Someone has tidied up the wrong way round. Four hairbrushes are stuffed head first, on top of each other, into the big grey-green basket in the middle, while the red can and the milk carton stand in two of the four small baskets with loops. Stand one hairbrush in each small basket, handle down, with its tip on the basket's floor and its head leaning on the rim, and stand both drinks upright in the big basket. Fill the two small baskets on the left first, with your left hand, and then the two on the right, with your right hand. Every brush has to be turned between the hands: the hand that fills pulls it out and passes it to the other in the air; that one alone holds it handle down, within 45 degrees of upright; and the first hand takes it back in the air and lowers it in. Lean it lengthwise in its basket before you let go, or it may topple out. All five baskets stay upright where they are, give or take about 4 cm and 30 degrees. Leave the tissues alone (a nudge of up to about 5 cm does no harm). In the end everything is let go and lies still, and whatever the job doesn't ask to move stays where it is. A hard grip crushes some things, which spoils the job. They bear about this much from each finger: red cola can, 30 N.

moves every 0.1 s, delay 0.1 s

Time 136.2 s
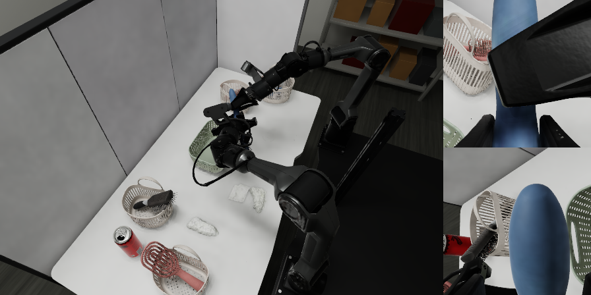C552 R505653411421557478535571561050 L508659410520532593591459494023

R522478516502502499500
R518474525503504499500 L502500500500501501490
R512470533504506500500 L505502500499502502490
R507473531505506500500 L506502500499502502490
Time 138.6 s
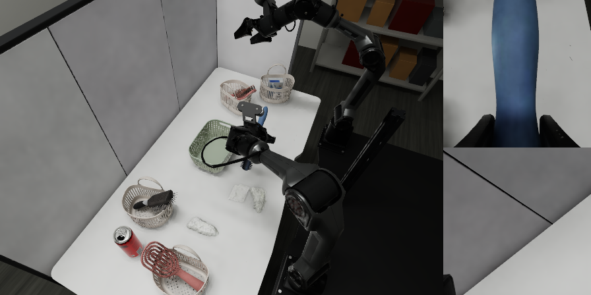C552 R515628471430563533570551551082 L526673404535563569590497457023

R514539531502510489500 L514506491497513511490
R510526522502507493500 L512503493498510508490
R511523521502507494500 L511503493498510508490
R513525523501507494500 L511504493497510510490
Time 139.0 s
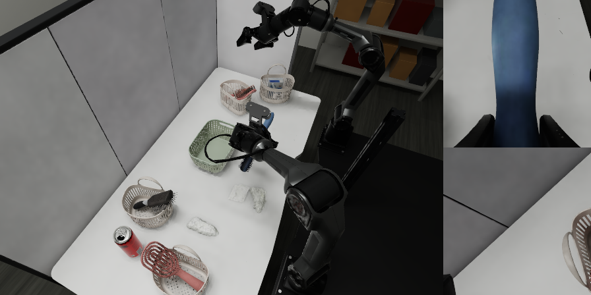C552 R518639478440570538578543545082 L529675401536569563585503448023

R517530526501508492500 L511505492497512511490
R514522520502507494500 L509503493498509508490
R515521519502507494500 L508503493498510508490
R518524520502507494500 L508504492498511510490
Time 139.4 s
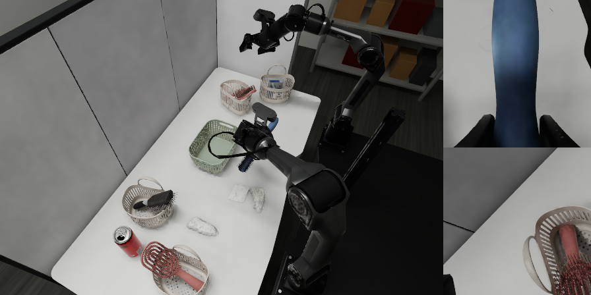C552 R523648484449575542585536539082 L530677399534574558580510440023

R522529523502508493500 L509505491497512511490
R517520518501506495500 L508503493498510508490
R519519517501506495500 L507503493498510508490
R522521517501506494500 L506503492498510510490
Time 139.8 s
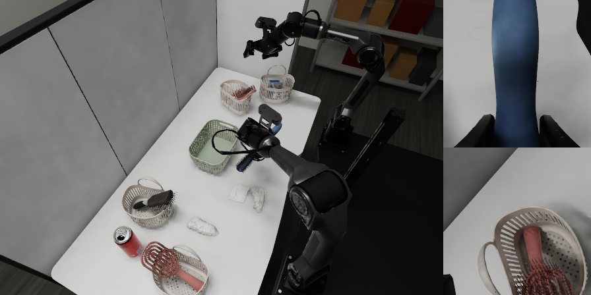C552 R528657490457578545590530533082 L531679397532579552572515432023

R526528519502507492500 L506504491497512512490
R520520515502505494500 L506502493498509509490
R521519514502505494500 L505502493498509509490
R524521514501506494500 L504502493497510509490
